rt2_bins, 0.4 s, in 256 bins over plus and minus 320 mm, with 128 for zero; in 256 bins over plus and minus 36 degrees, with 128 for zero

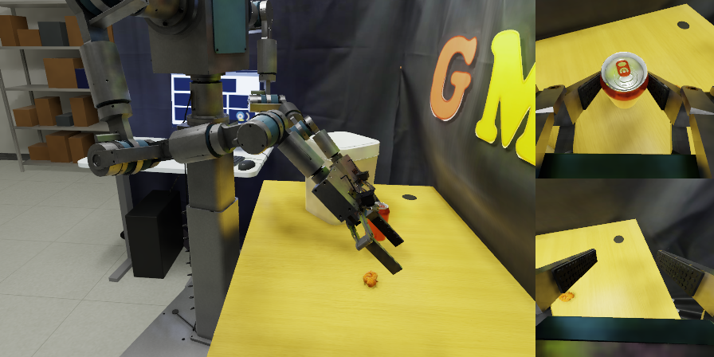R 610 -362 234, 74 1 -68, 1 -100 0, 92. L 551 40 129, 68 -14 -72, -17 -99 3, 64. Base. Camera 590 -1023 620, -34 88 -34, 93 36 0

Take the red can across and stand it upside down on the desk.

0 121 140 137 174 142 120 3 129 121 143 83 144 142 193 128 128 128
